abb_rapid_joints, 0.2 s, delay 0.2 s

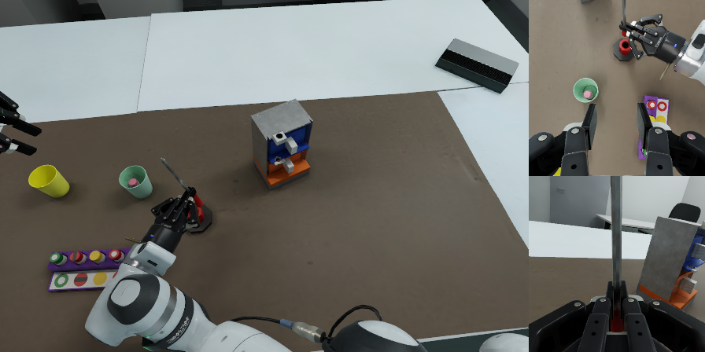R joints 84 51 -26 -77 -66 100 112, 508 149 149, 90 -43 -10, -41 -89 19, 9. L joints -7 -9 13 -99 -28 88 95, 512 380 393, 4 -49 -87, -100 -7 0, 42. Camera 145 -5 810, 51 -5 -86, -10 -99 0
T_ROB_R: MoveAbsJ [84.3,51.3,-26.0,-76.9,-66.0,100.4,112.3], vmax, fine, tool0;
T_ROB_R: g_MoveTo 9.1;
T_ROB_L: MoveAbsJ [-6.7,-9.0,12.6,-98.7,-27.7,87.7,95.5], vmax, fine, tool0;
T_ROB_L: g_MoveTo 41.7;

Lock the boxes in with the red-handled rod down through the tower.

T_ROB_R: MoveAbsJ [86.4,37.3,-29.0,-93.8,-76.6,99.0,72.3], vmax, fine, tool0;
T_ROB_R: g_MoveTo 0.0;
T_ROB_L: g_MoveTo 41.4;
